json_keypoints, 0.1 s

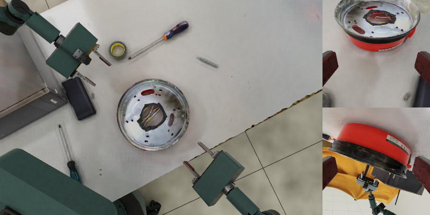R 315 -187 78, 28 84 -46, -93 12 -34, 72. L 393 206 132, -10 -83 -55, -99 10 2, 72. Camera 277 -83 986, 13 7 -99, 49 -87 0
{"right": {"points": [281.4, -287.4, 133.9, 357.8, -192.1, 94.2, 272.1, -180.9, 62.6]}, "left": {"points": [404.8, 304.9, 198.7, 347.1, 210.3, 133.5, 439.1, 200.8, 131.5]}}

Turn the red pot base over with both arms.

{"right": {"points": [296.9, -282.8, 131.2, 367.9, -189.5, 78.5, 278.3, -173.0, 67.1]}, "left": {"points": [418.7, 277.2, 162.9, 352.4, 183.8, 104.2, 443.2, 166.8, 101.6]}}
